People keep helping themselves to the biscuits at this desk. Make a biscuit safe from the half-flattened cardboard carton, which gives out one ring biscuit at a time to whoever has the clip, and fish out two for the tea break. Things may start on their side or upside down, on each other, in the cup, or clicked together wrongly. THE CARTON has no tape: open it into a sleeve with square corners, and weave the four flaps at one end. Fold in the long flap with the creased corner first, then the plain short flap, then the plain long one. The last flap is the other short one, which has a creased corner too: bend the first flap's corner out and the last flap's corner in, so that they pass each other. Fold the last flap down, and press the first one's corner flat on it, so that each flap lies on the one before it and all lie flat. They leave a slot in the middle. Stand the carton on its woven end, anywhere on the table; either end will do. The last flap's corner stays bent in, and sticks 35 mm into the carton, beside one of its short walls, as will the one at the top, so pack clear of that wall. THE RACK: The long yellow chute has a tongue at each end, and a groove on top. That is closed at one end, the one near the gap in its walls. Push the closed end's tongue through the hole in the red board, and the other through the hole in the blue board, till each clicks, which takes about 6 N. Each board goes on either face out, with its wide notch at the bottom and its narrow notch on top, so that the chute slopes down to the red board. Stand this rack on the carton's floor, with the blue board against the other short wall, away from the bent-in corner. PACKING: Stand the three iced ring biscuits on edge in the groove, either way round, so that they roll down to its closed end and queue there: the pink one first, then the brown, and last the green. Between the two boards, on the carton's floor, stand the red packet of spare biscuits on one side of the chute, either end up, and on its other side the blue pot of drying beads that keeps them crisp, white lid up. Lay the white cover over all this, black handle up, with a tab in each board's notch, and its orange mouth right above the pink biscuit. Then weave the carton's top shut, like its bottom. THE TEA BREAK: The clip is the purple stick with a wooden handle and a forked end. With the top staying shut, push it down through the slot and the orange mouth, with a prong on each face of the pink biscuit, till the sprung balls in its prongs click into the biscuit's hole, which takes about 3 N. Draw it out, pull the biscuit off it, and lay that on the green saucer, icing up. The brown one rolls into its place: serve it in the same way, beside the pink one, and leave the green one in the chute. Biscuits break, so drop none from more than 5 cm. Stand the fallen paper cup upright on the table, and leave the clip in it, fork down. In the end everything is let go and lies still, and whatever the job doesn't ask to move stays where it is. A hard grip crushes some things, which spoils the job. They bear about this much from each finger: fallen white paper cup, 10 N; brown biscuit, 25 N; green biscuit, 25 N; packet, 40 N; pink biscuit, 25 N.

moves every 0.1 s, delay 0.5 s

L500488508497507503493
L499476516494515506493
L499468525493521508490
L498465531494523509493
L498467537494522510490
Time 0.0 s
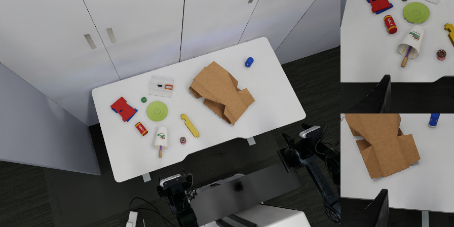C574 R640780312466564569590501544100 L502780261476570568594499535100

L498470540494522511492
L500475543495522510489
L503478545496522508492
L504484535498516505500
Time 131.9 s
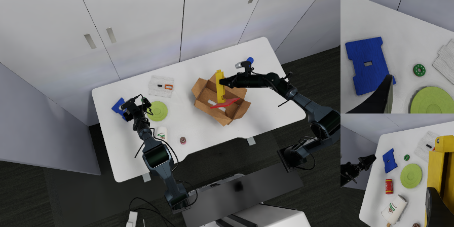C574 R559770366421557523560563549017 L454816353477570567580475554096

R515494490513492494490 L477542500488489501500
R512496493511494495490 L483535498489491501500
R512496493511494494490 L486536495489491500500
R513496492512493494490 L486539494488491500500
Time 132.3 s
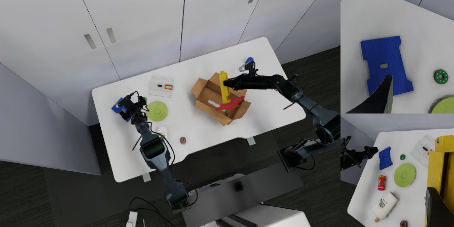C574 R563767364422557524558554560017 L446825356470576558576482563096

R516495491513493493490 L485544493486490500500
R512496493510494494490 L489536492488492500500
R515496491513493493490 L494522492492495499500
R520495488516491491490 L498510494496498500500
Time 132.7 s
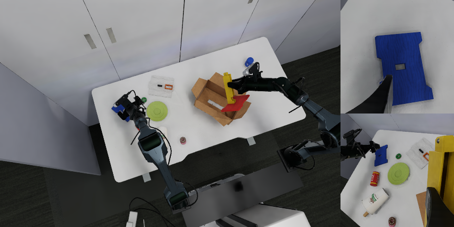C574 R567764361422557526556544570017 L440836358464580547570490571096

R524495486520489489490 L499505495
R525494485521489489490 L498504495
R525496485521489488490 L499504495
R525497485521489488490 L499504495
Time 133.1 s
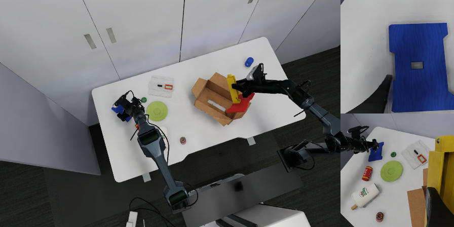C574 R571762359423558528553532578017 L436847357461585535563498577096

R526498485521489487490 L499504495
R526499485521489487490 L499504496
R525500486521490486490 L500504497
R525501486521490486490 L500503498
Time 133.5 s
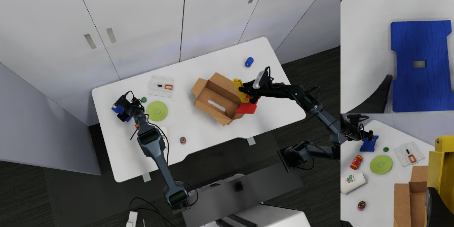C574 R579759354425558532546510588017 L436848357461585534563498578096

R525503486521490486490
R525503487521490485490
R522507489520491485490
R519510492519491485490
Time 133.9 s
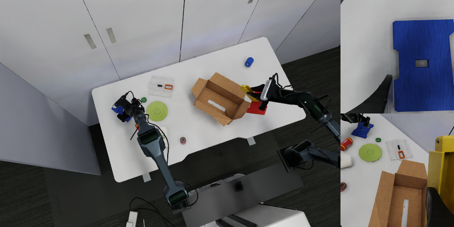C574 R587757349428559537535485593017 L436849356460586533563499578096

R511521501517493485490
R503529509517494486490
R493534514517495488490
R485536515516494489490
